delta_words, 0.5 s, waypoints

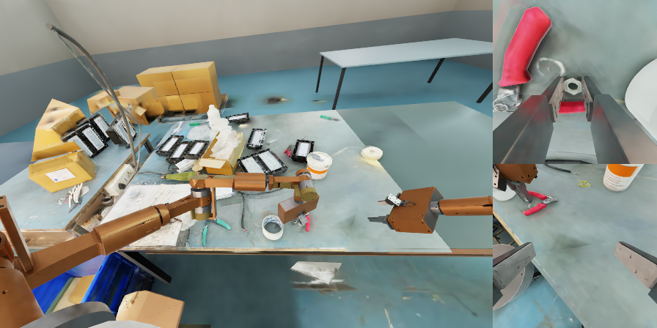R 416 570 337, -44 77 46, 73 1 68, 84. L 145 688 382, 0 100 0, -92 0 -40, 17. Base. Head 19 43. Camera 705, -7 66 75, 99 10 0

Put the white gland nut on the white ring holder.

R right 0 tipaway 0 L left 10 up 90 tipaway 0 close 14 B500500500 E499500
